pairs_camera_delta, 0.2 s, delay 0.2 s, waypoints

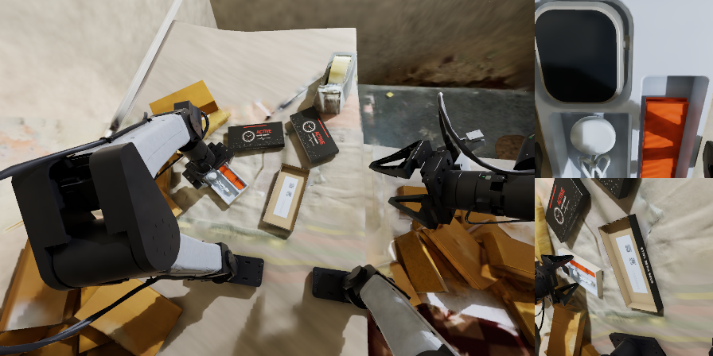R 230 11 357, -49 -7 87, 60 70 39, 98. L -164 -18 596, 9 35 93, 69 -70 19, 98. Camera 565, -8 -36 -93

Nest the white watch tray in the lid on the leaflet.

R: position x=+0 y=+0 z=+0 rotation rx=-0.2 ry=+0.0 rz=-0.1 grip=+1 | L: position x=+0 y=+0 z=+1 rotation rx=+0.1 ry=+0.3 rz=+0.9 grip=-10
